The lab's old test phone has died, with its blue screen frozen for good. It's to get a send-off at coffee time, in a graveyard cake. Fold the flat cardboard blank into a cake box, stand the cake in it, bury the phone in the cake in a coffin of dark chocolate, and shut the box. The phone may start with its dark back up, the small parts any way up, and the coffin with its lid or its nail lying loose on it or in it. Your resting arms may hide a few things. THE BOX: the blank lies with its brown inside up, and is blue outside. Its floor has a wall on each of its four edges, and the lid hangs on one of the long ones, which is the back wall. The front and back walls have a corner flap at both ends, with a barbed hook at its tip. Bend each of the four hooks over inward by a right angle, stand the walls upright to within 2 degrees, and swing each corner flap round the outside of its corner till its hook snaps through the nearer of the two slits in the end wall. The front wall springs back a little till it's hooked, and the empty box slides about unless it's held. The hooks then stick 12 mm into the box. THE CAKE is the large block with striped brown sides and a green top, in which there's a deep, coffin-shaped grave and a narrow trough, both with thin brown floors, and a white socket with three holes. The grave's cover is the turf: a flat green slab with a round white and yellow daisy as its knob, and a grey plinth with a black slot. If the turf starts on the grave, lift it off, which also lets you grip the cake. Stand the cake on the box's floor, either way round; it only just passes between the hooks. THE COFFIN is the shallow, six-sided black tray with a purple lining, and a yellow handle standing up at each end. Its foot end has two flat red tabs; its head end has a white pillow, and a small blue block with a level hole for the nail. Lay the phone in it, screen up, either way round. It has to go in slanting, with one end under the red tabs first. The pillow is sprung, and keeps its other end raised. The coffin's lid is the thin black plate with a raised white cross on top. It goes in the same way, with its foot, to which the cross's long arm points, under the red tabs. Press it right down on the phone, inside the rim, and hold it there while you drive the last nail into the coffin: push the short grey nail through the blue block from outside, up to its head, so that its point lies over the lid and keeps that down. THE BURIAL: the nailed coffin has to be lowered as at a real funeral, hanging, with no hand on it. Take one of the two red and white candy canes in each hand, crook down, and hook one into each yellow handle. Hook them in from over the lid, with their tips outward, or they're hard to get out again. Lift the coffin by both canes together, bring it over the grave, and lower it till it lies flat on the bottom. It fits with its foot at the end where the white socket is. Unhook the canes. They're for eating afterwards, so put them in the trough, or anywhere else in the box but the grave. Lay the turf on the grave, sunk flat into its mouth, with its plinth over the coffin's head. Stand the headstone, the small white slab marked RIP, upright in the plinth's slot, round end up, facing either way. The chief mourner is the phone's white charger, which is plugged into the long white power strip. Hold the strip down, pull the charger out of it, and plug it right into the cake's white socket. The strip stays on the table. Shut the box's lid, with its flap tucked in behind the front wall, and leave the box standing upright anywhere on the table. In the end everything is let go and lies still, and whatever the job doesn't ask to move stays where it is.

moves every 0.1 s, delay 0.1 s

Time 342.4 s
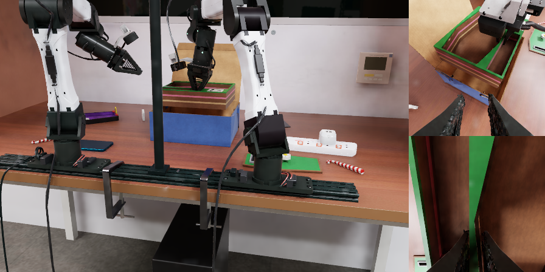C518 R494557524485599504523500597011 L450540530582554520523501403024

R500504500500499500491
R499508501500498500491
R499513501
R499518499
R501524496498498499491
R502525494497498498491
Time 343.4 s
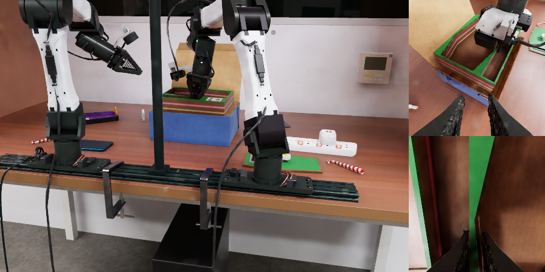C518 R493565526483598507522497597011 L450540530582554520523501403024

R503539492496499498491
R503537492496499498491
R503534491495499498490
R504532491495499498491
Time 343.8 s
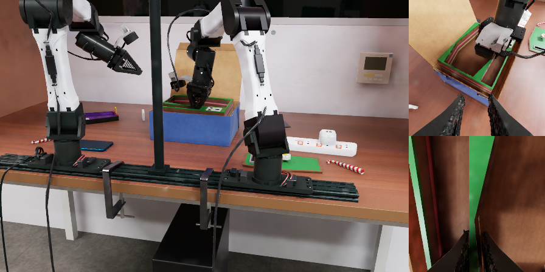C518 R493572527483598509522495597011 L450540530582554520523501403024

R503532491495499498490
R503532491494499497490
R504531490494499497490
R504530491494499497490
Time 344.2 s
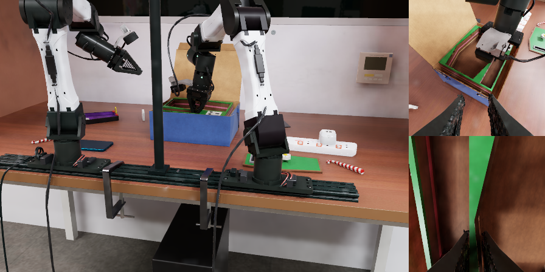C518 R493575527482598510522494597011 L450540530582554520523501403024

R504532490493499497491
R504533490493499497491
R504534489493499497491
R504533489493499497491
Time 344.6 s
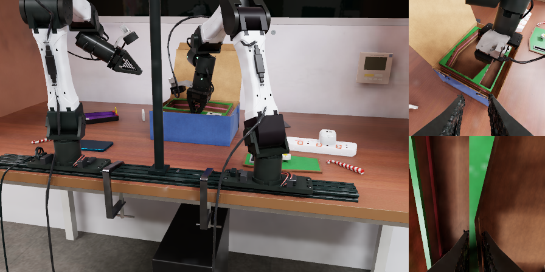C518 R493576527482598510522494597011 L450540530582554520523501403024

R504530489493499497491
R504528489493499497491
R504528489493499497491
R504528489493499497490
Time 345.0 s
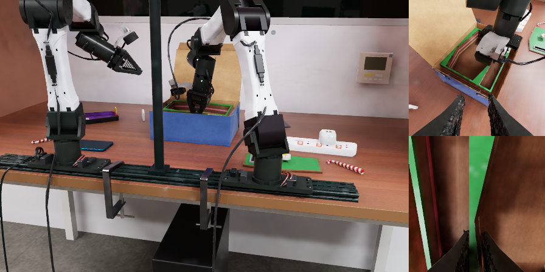C518 R493578527482598510522494597011 L450540530582554520523501403024

R504523490494499497491
R502516493496499498491
R502515494496499498491
R502515494496499498490
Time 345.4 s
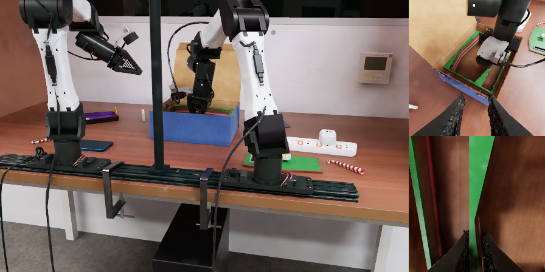C518 R493581526483598508522496597011 L450540530582554520523501403024

R502515494496499498491
R502515494496499498490
R502515494496499498490
R502513495497499499490
R502508496
R500503498
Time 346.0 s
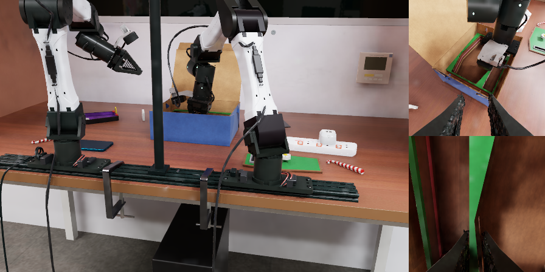C518 R494584524484599504522499598011 L450540530582554520523501403024

hold
hold
R500501499500499500519
R500501500500499500519
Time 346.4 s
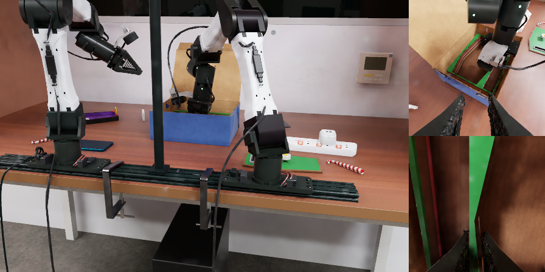C518 R494584524484599504522499598012 L450540530582554520523501403024

R500501499500499500515
hold
hold
hold
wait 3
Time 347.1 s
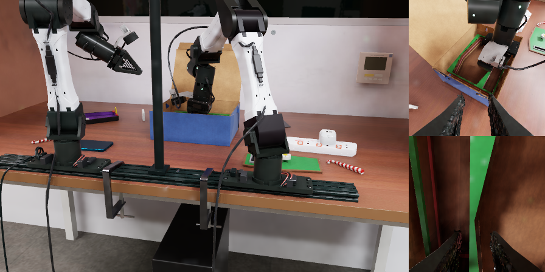C518 R494584524484599505521499598029 L450540530582554520523501403024

hold
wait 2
R499495502 L489507508498498506500
R498491504 L479516516495497512500
R498490505 L477516519496497513500
